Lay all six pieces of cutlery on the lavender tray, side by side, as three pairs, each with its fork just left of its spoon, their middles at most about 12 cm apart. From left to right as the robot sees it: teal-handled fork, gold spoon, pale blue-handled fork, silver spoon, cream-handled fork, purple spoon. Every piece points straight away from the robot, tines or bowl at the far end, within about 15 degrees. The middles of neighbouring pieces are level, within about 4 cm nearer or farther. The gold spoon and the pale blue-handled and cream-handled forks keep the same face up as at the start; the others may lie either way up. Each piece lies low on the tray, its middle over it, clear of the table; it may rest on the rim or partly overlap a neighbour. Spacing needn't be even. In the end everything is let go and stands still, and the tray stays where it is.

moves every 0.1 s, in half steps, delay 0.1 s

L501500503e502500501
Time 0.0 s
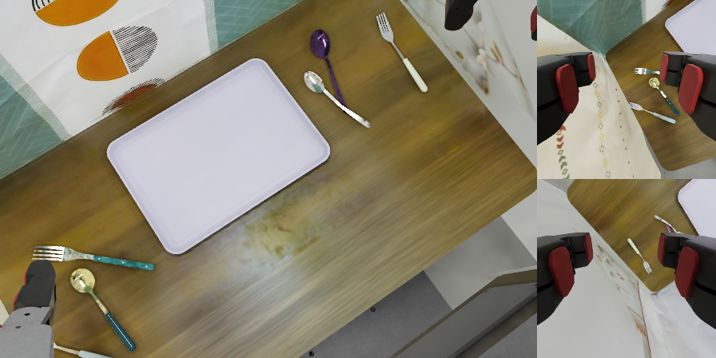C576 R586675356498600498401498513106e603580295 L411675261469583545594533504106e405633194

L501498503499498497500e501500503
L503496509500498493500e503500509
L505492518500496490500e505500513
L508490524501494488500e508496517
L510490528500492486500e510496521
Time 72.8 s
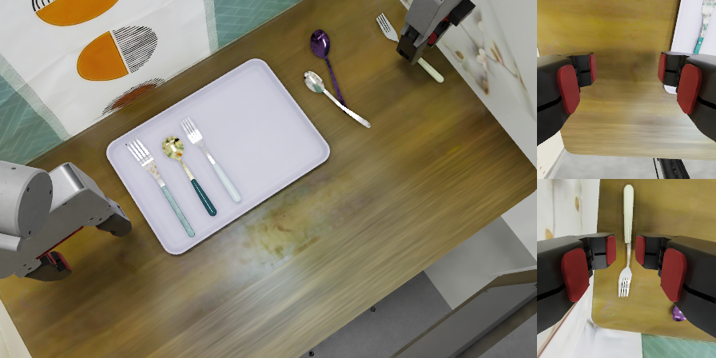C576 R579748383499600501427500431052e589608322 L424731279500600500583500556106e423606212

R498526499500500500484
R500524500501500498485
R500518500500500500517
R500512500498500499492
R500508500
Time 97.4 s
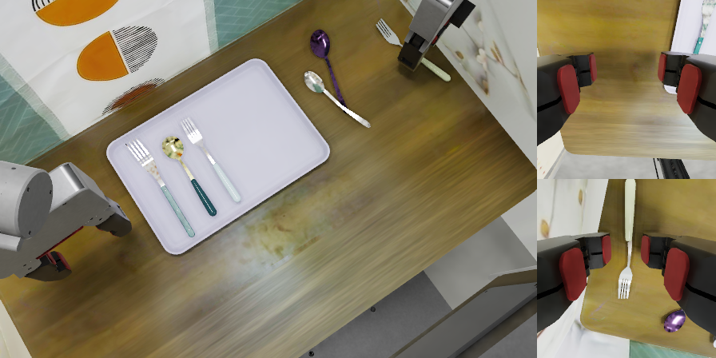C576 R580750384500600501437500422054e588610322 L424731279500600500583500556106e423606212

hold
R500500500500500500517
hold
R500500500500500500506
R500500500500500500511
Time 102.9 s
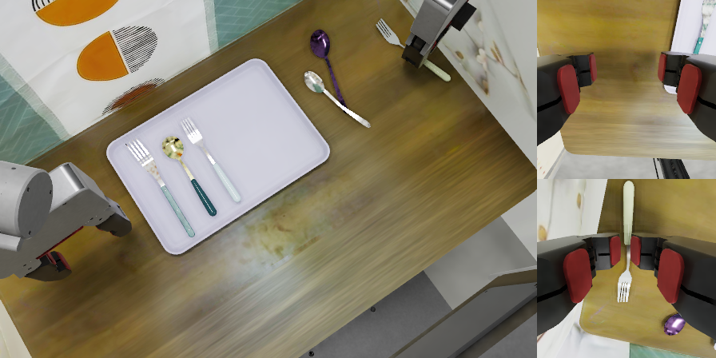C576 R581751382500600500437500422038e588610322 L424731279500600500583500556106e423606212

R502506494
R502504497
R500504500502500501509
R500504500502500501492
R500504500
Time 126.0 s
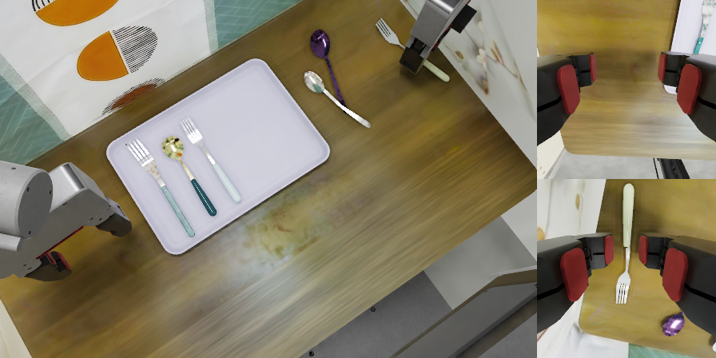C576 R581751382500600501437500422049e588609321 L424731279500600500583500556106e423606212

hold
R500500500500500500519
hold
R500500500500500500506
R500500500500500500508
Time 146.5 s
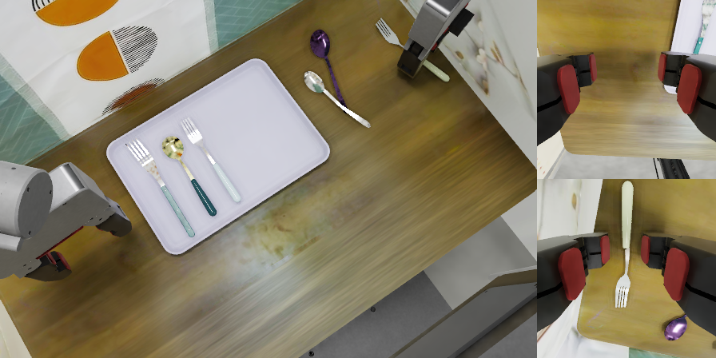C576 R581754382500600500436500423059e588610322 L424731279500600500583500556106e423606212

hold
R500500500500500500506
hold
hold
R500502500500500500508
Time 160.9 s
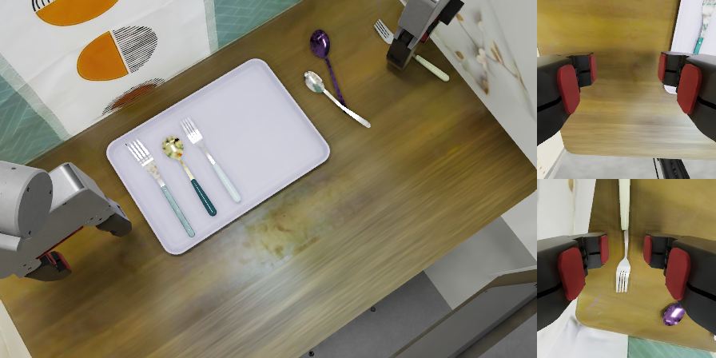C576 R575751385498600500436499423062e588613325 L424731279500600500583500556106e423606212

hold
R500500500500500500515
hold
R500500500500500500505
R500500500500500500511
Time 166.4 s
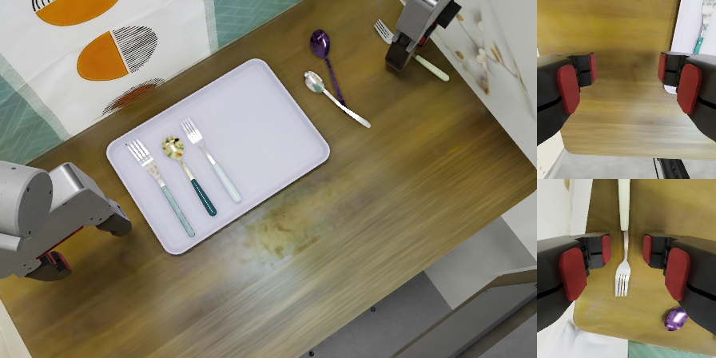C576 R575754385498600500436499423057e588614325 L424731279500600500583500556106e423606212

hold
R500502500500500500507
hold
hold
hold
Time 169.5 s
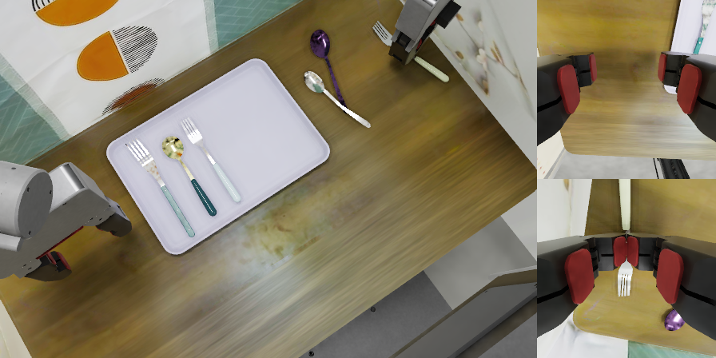C576 R575754385499600499436499423018e588615325 L424731279500600500583500556106e423606212

hold
hold
hold
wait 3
R500492500
R500482500
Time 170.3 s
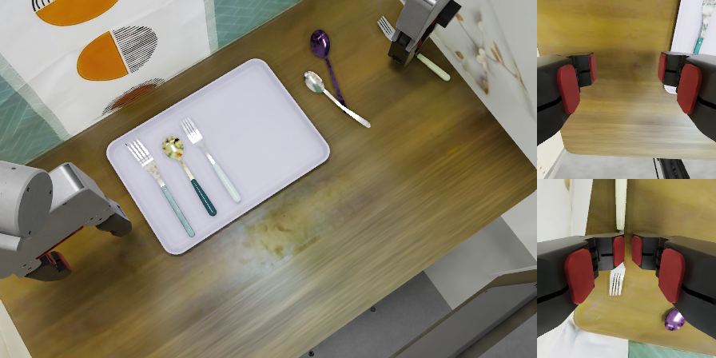C576 R575754385499600499436499423022e588614325 L424731279500600500583500556106e423606212

R500482500500500500540
R500486500500500500540
R500492500500500500518
hold
hold
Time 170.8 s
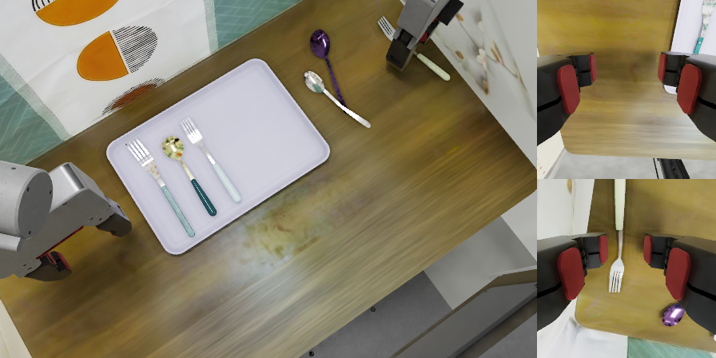C576 R575751385499600499436498423058e588613325 L424731279500600500583500556106e423606212

R500500500500500500514
hold
hold
R500500500500500500513
hold
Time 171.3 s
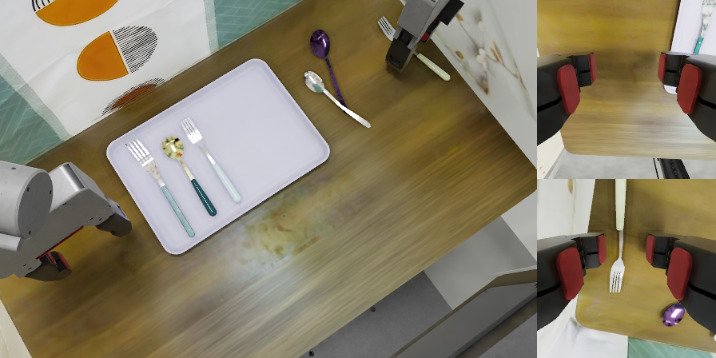C576 R575751385499600499436498423064e588613325 L424731279500600500583500556106e423606212

R500500500500500500509
hold
hold
R500500500500500500512
hold
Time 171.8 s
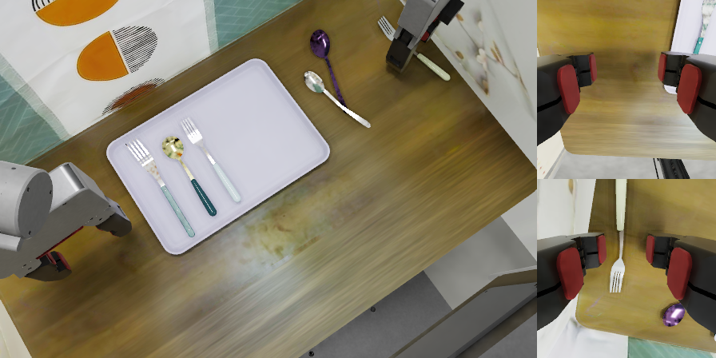C576 R575751385499600499436498423069e588613325 L424731279500600500583500556106e423606212

hold
R500500500500500500514
hold
R500500500500500500505
R500500500500500500506
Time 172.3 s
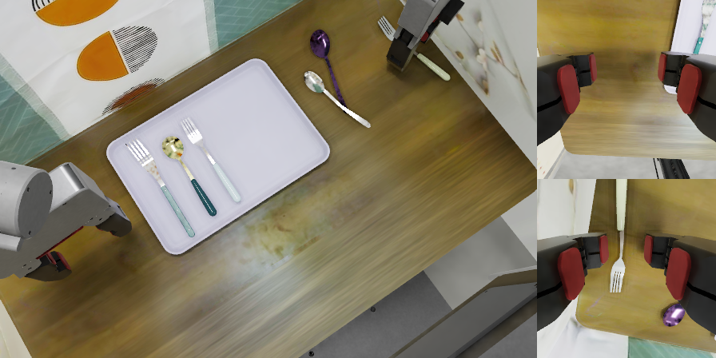C576 R575751385499600499436499423069e588613325 L424731279500600500583500556106e423606212

hold
R500500500500500500512
hold
hold
R500500500500500500516
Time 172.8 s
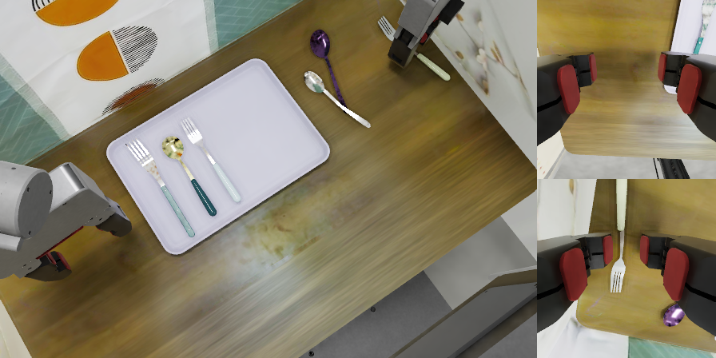C576 R575751385499600499436499423061e588613325 L424731279500600500583500556106e423606212

hold
R500500500500500500505
R500500500500500500509
hold
R500500500500500500510
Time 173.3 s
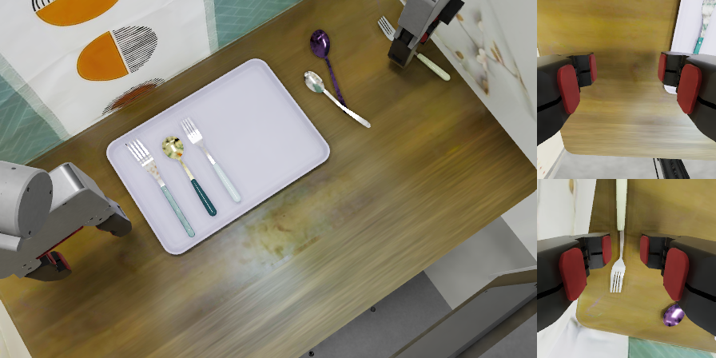C576 R575751385499600499436499423063e588613325 L424731279500600500583500556106e423606212

hold
hold
R500500500500500500511
hold
hold
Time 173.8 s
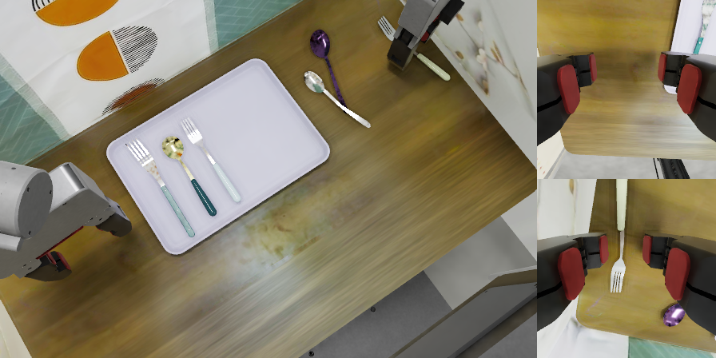C576 R575751385499600499436499423061e588613325 L424731279500600500583500556106e423606212

R500500500500500500513
hold
R500500500500500500508
hold
hold
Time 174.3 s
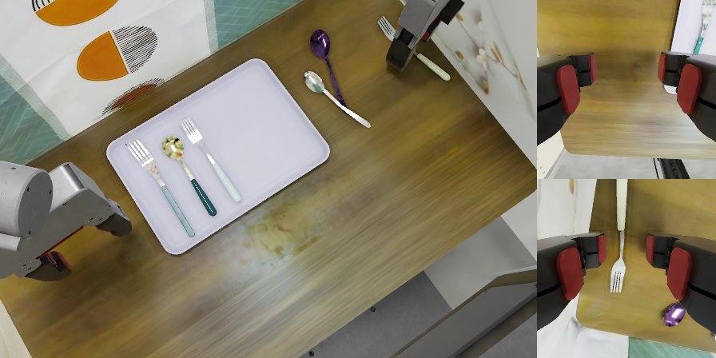C576 R575751385499600499436499423063e588613325 L424731279500600500583500556106e423606212

R500500500500500500510
hold
hold
R500500500500500500513
hold
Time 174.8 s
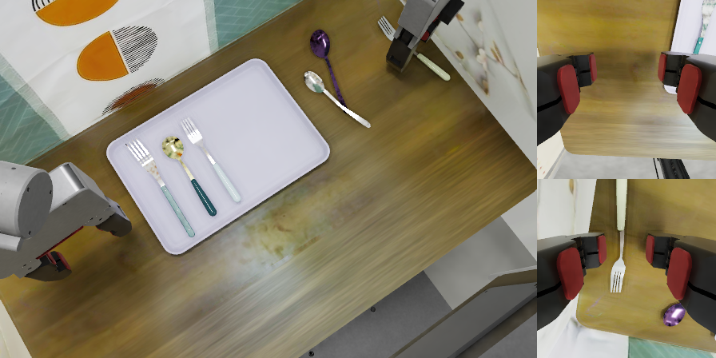C576 R575751385499600499436499423068e588613325 L424731279500600500583500556106e423606212

hold
R500500500500500500512
hold
R500500500500500500508
R500500500500500500505
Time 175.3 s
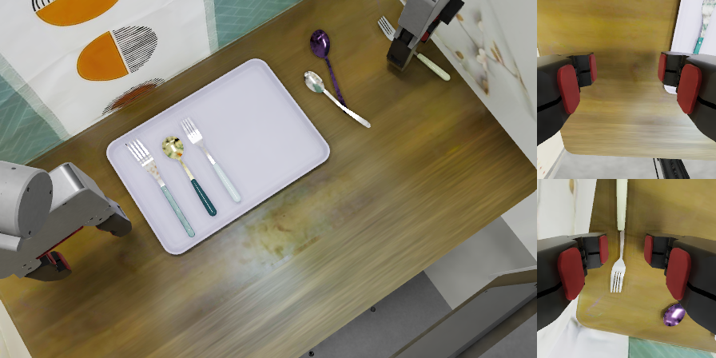C576 R575751385499600499436499423069e588613325 L424731279500600500583500556106e423606212

hold
R500500500500500500513
hold
hold
R500500500500500500514
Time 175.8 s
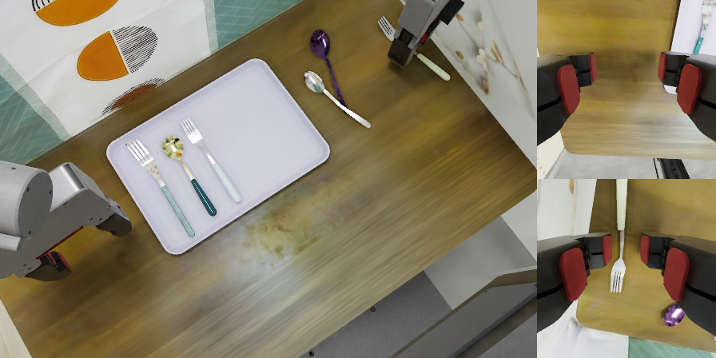C576 R575751385499600499436499423063e588613325 L424731279500600500583500556106e423606212

hold
R500500500500500500505
R500500500500500500510
hold
R500500500500500500511
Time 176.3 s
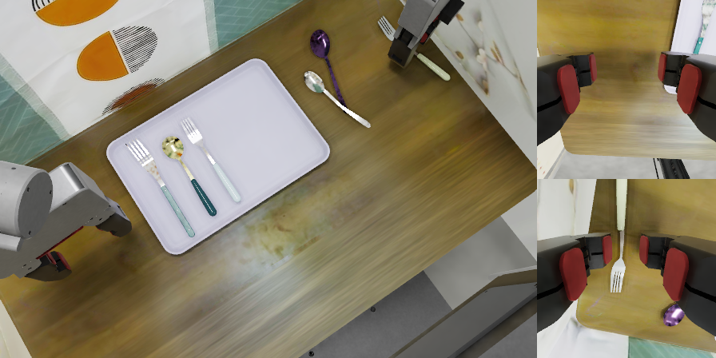C576 R575751385499600499436499423062e588613325 L424731279500600500583500556106e423606212

hold
hold
R500500500500500500510
hold
hold
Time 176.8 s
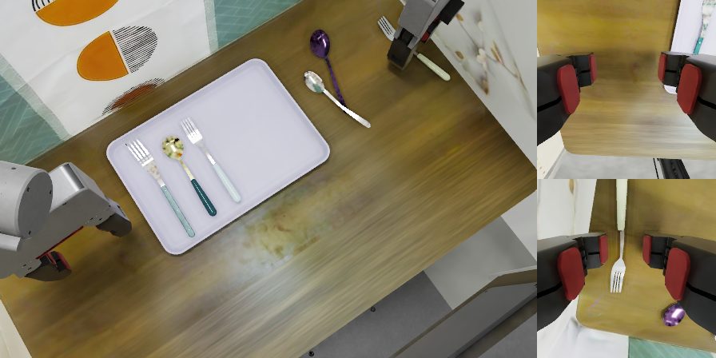C576 R575751385499600499436499423060e588613325 L424731279500600500583500556106e423606212

R500500500500500500514
hold
R500500500500500500507
R500500500500500500505
hold
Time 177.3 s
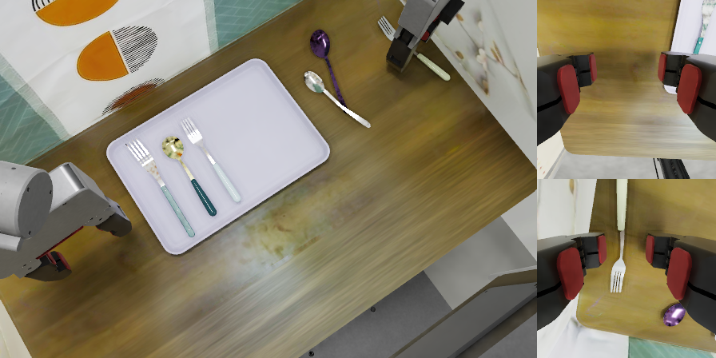C576 R575751385499600499436499423061e588613325 L424731279500600500583500556106e423606212

R500500500500500500512
hold
hold
R500500500500500500515
hold
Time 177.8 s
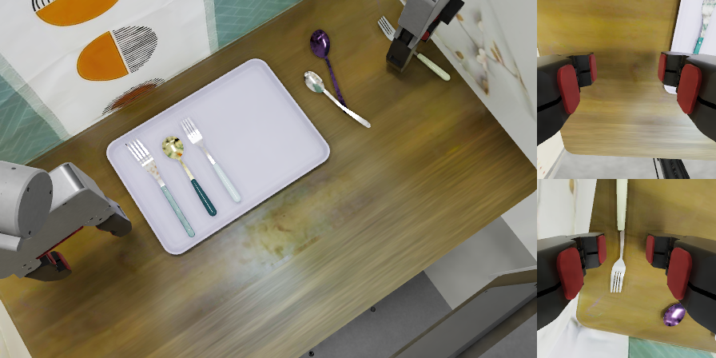C576 R575751385499600499436499423066e588613325 L424731279500600500583500556106e423606212

R500500500500500500506
R500500500500500500507
hold
R500500500500500500513
hold
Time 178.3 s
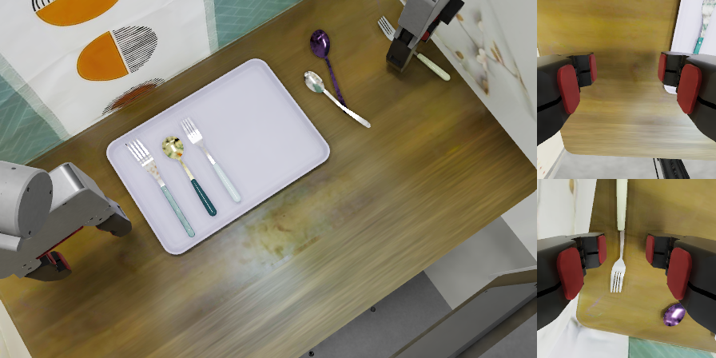C576 R575751385499600499436499423070e588613325 L424731279500600500583500556106e423606212

hold
R500500500500500500514
R501504503500500500486
R501506506500502500494
R499506504501502498526
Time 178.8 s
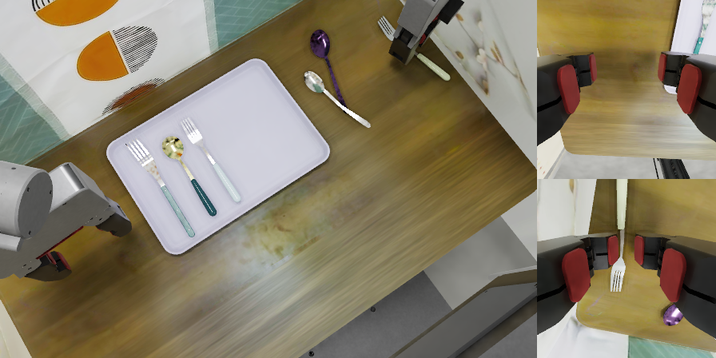C576 R575751385499600499436499423048e588613325 L424731279500600500583500556106e423606212

R501506503
R501504503500502500511
R502504504
R502504504
R501504503500500500512
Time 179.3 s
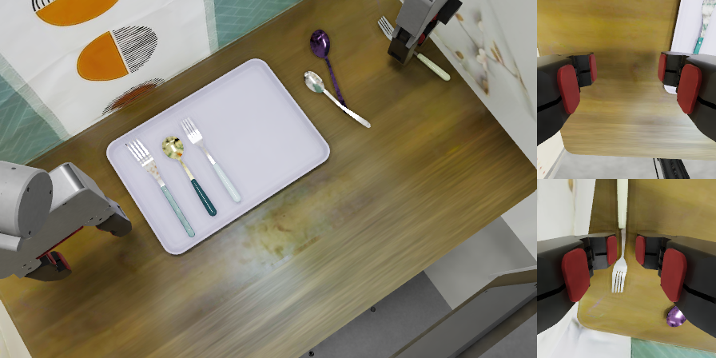C576 R575752386499600499435499424051e588614326 L424731279500600500583500556106e423606212

R501504503
R501504503
R500504500500502500515
R500504500
R500504500500500500505
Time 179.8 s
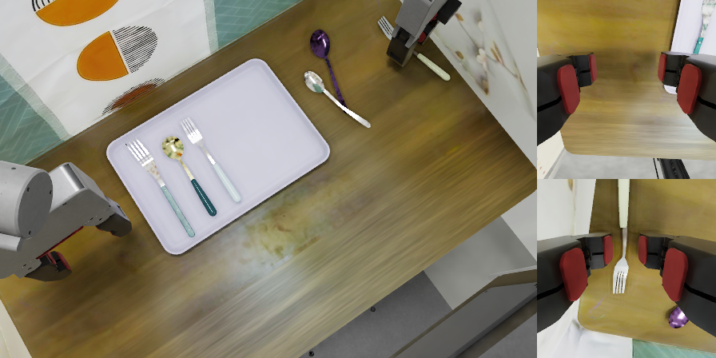C576 R575753387499600499434499425051e588615326 L424731279500600500583500556106e423606212

R500504500500500500509
R500504500
R500504500502500501511
hold
R500502500
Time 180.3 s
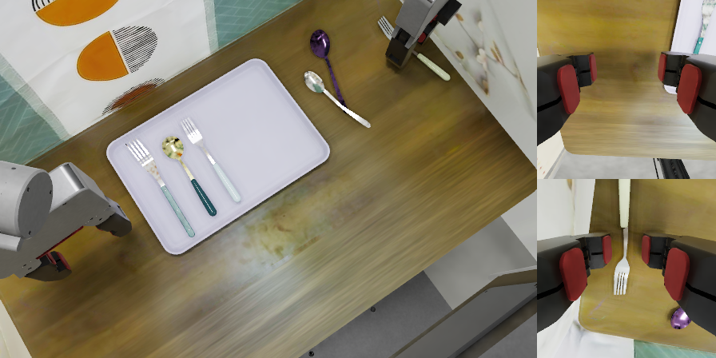C576 R575754387499600500434499425055e588615326 L424731279500600500583500556106e423606212

R500502500500500500507
hold
R500500500498500499508
hold
hold
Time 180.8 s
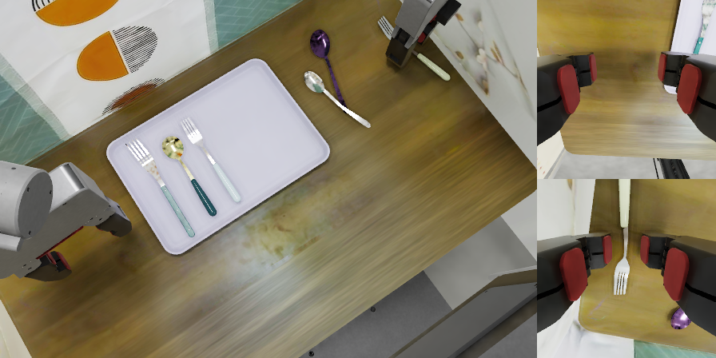C576 R575754387499600500434499425057e588616326 L424731279500600500583500556106e423606212

hold
hold
hold
hold
hold
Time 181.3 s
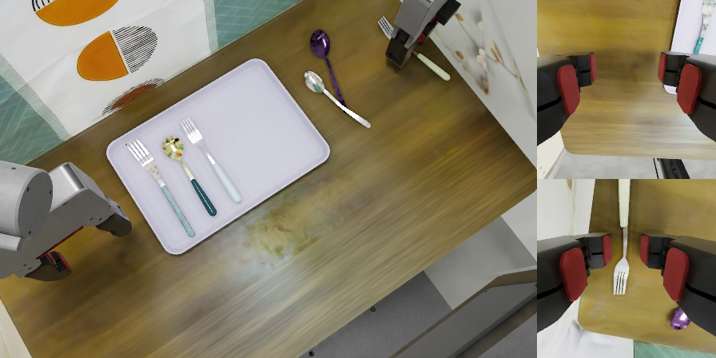C576 R575754387499600500434499425055e588616326 L424731279500600500583500556106e423606212

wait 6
R502502501
R501502503
R499502502502500501492
R500502500502500501492
R499502502500500500507
hold
hold
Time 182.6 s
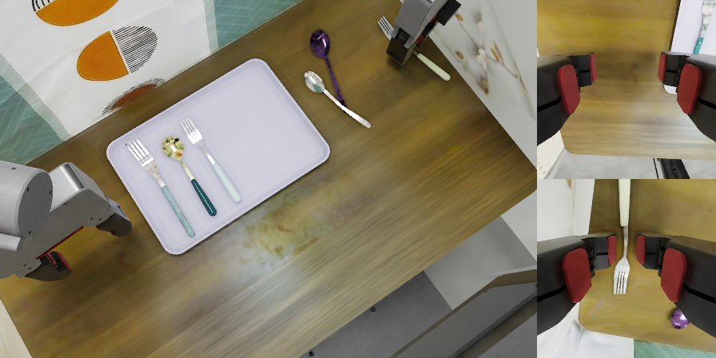C576 R575754387498600500434499425044e588615326 L424731279500600500583500556106e423606212

hold
R500502500500500500492
R500502500500500500492
R502504501500500500516
hold
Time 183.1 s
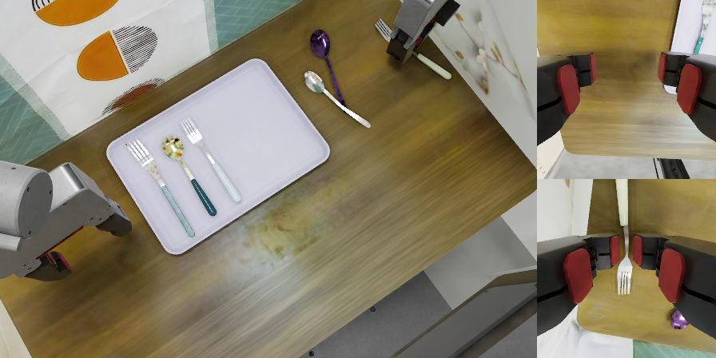C576 R575755387498600500434499425032e588616326 L424731279500600500583500556106e423606212

hold
R500502500
R500502500500500500492
R500502500501500498492
R500504500501500498513
hold
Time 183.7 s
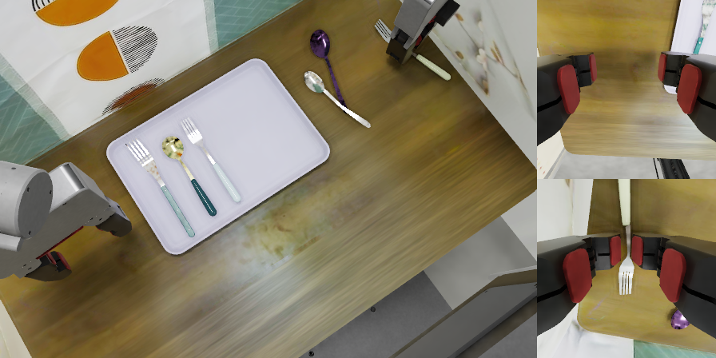C576 R575755387498600500434499425025e588616326 L424731279500600500583500556106e423606212

hold
R501500498
hold
hold
hold
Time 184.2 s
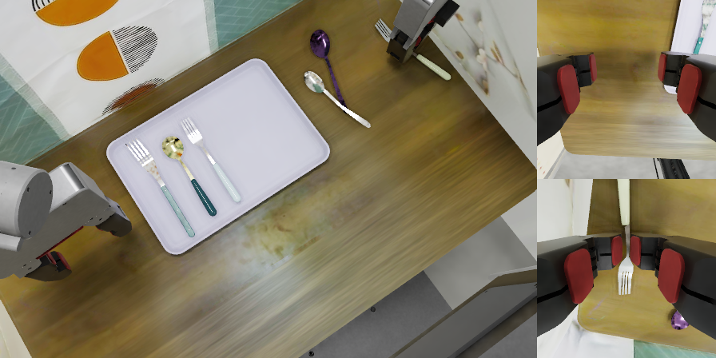C576 R575755387498600501434499425023e588616326 L424731279500600500583500556106e423606212

hold
hold
hold
hold
hold
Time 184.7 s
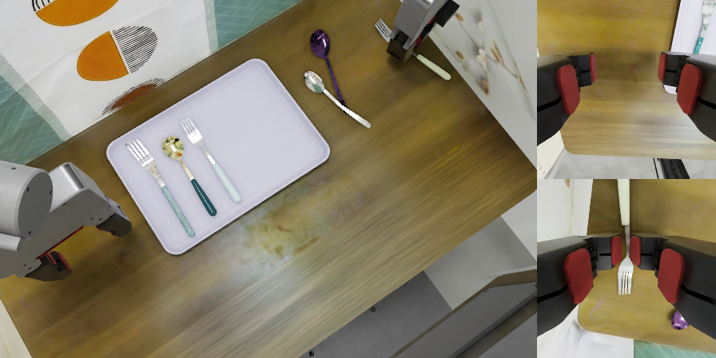C576 R575755387498600501434499425023e588616326 L424731279500600500583500556106e423606212

hold
hold
hold
hold
hold
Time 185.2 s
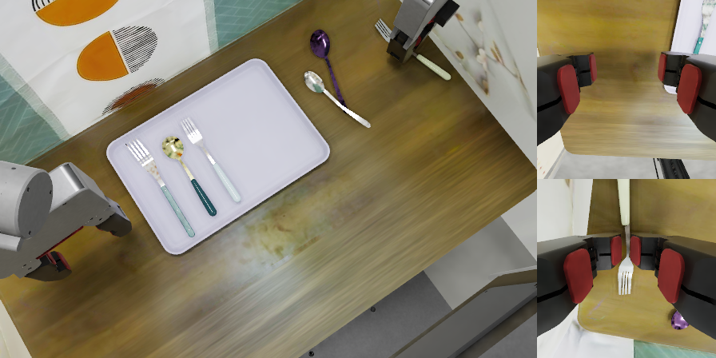C576 R575755387498600501434499425023e588616326 L424731279500600500583500556106e423606212

hold
hold
hold
hold
hold
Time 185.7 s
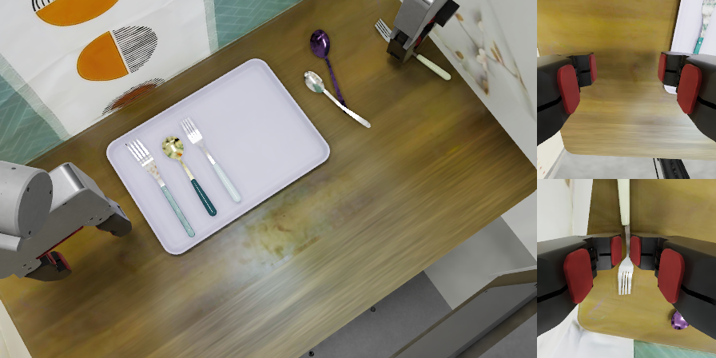C576 R575755387498600501434499425023e588616326 L424731279500600500583500556106e423606212

hold
hold
R502502501
hold
hold
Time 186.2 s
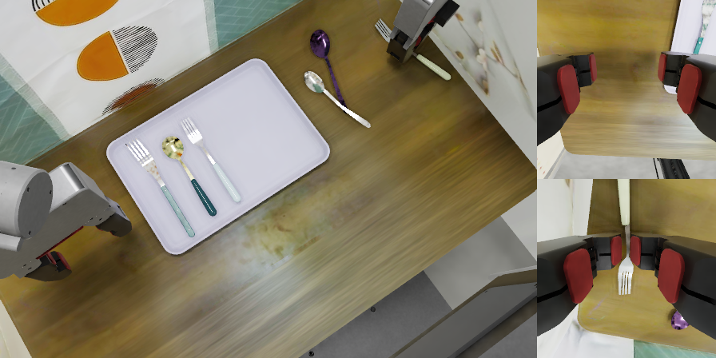C576 R575755387498600501434499425023e588616326 L424731279500600500583500556106e423606212

hold
hold
R500500500497498501480
R501502498497498501481
R504504498
hold
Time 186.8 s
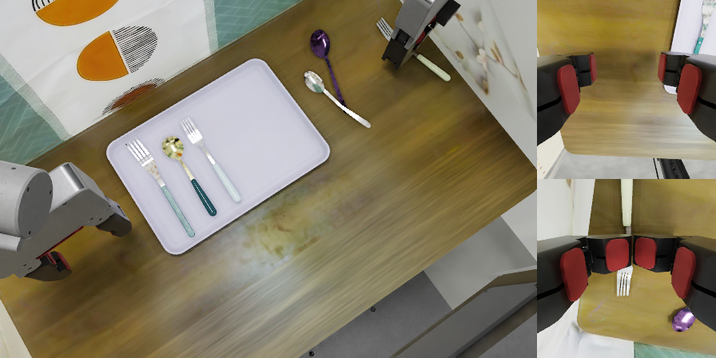C576 R575756387499600500434499425002e588616327 L424731279500600500583500556106e423606212

R497502501
hold
hold
hold
hold
hold
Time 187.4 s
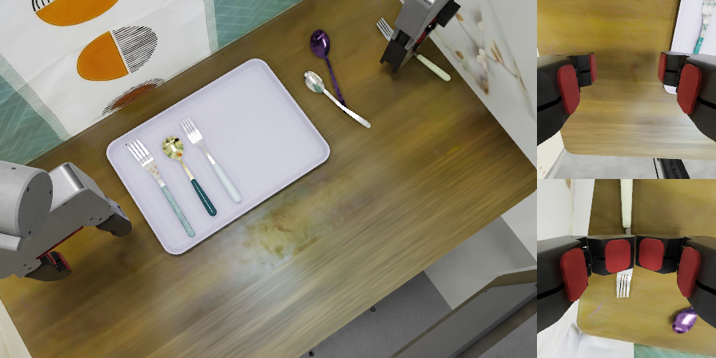C576 R576756387499600499434499425001e588617327 L424731279500600500583500556106e423606212

hold
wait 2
R500488500
R500478500
R500474500
R500474500
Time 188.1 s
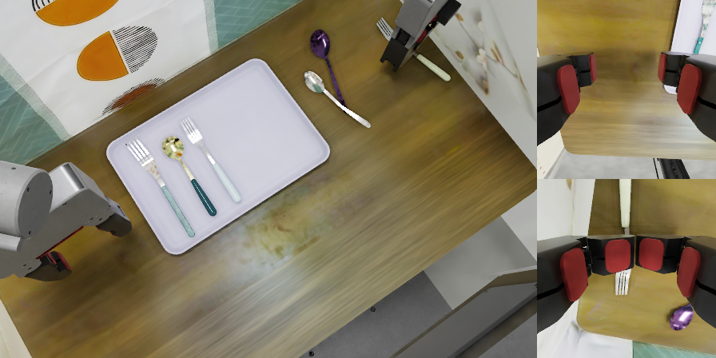C576 R575754387499600499434498424001e589616327 L424731279500600500583500556106e423606212

R502486501
hold
hold
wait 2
R500500500500502500508
hold
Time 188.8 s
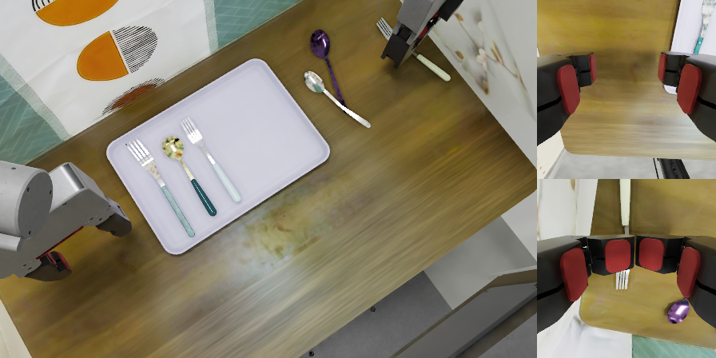C576 R575751387498600499434499425001e589614326 L424731279500600500583500556106e423606212

hold
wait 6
R488476492500508500540
R476452486500516500540
R455432474501528498540
R440426464501538498540
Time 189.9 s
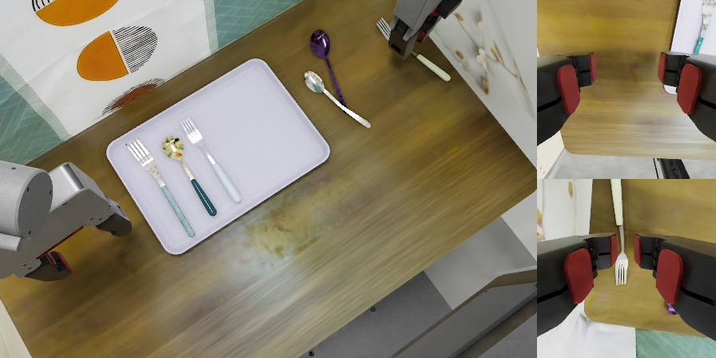C576 R572745385499600499427499432052e588612323 L424731279500600500583500556106e423606212

R433442457500544500540
R431458455500546500528
R439482461501540498513
R449502465501534498500
R462516474500524500500
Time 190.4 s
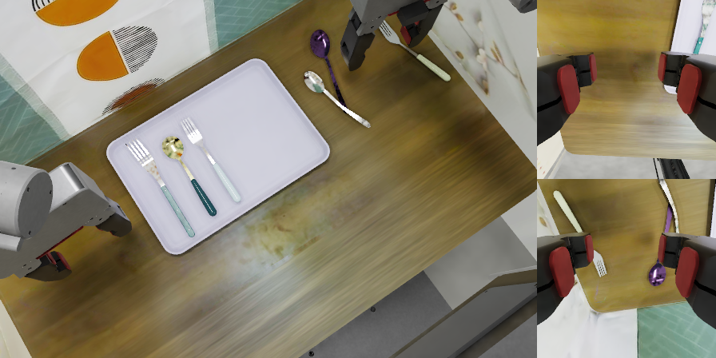C576 R555733375499600500407499465106e583610314 L424731279500600500583500556106e423606212

R474520482500516500500
R488512492500508500500
R497504498
hold
hold
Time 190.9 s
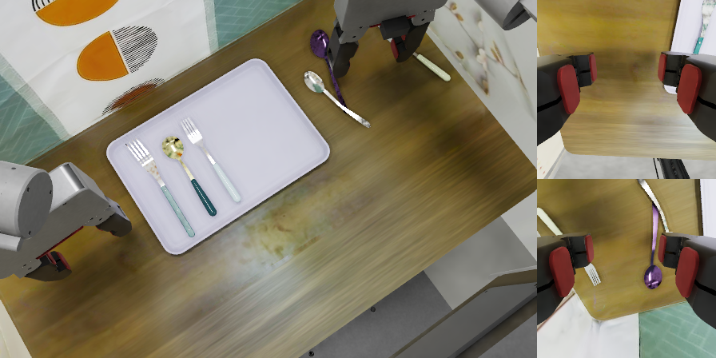C576 R551736371500600500403500474106e580612312 L424731279500600500583500556106e423606212

hold
R503522492
R506544487
R507552483
R505552482
R502540489e501500503
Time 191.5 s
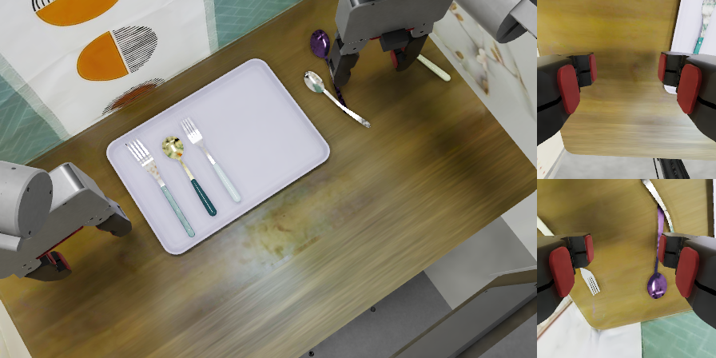C576 R552745369500600501403500474106e579613310 L424731279500600500583500556106e423606212

R501528496e505498511
R501516503
R502512501
R500508500
R499506502
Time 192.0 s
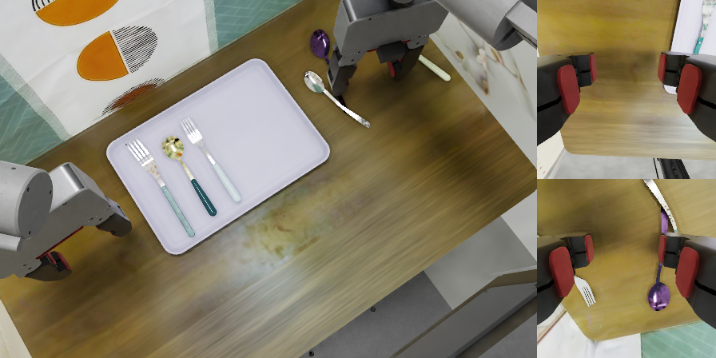C576 R552751368500600501403500474106e579614311 L424731279500600500583500556106e423606212

hold
hold
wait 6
R501502498
R499504497
R498502499
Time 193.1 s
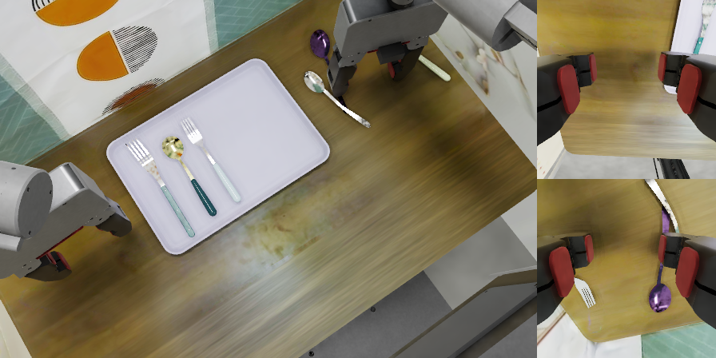C576 R552751368500600501403500474106e579614311 L424731279500600500583500556106e423606212

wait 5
R506502499
R507502500
R511502502
R515502503
R519502504
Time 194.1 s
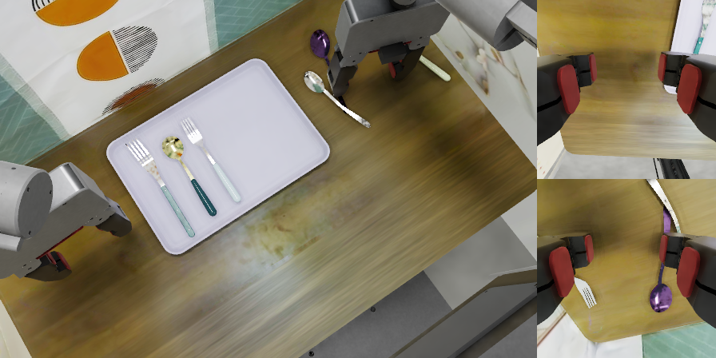C576 R553752368499600501404499474106e579614311 L424731279500600500583500556106e423606212

R519502504
R518500505
R518500505
R521502505
R519502504
